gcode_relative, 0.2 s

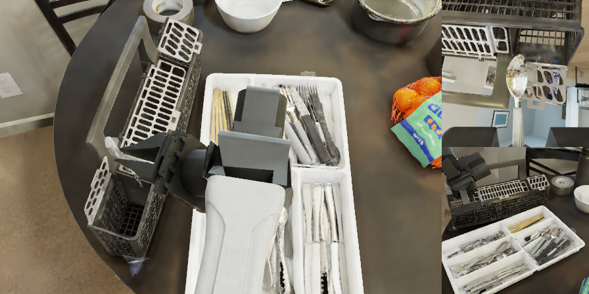R 382 159 283, 19 82 -55, -98 13 -14, 11. Camera 146 -12 759, 49 10 -87, 17 -99 -1

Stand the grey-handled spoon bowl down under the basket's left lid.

G91 G1 X1.7 Y1.4 Z-31.9 A-0.4 B1.1 C-0.3 S0.0
